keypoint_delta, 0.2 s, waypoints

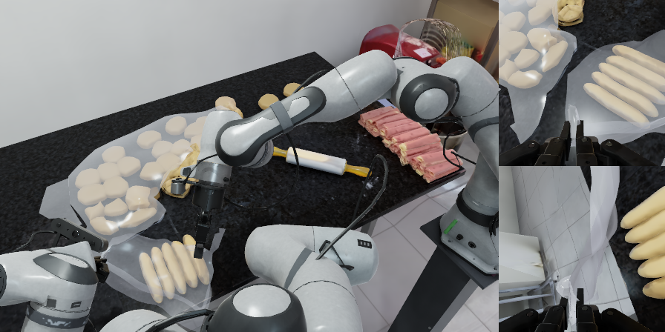R -124 881 564, -18 69 -70, -8 70 71, 10. L -358 876 533, 15 79 59, 89 14 -43, 9. Camera 1057, 0 72 70, 100 0 0

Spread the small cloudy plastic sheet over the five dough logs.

R502501501501505505502491491 L498501500492503498508506491
